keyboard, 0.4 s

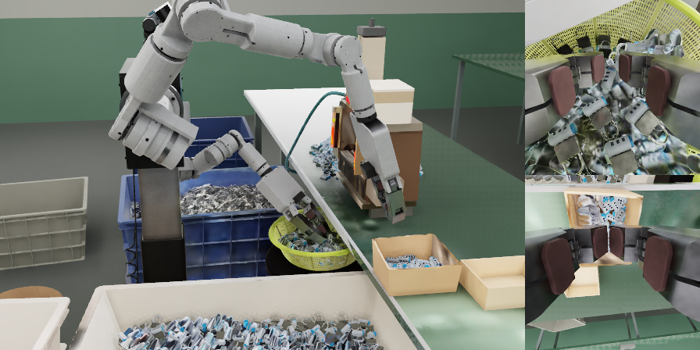R 331 592 1311, 33 94 13, -15 -8 99, 17. L 206 851 1727, 67 67 -33, -45 2 -89, 31. Camera 769, 0 34 94, 100 0 0

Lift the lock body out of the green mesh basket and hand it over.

R> x1 L> z3
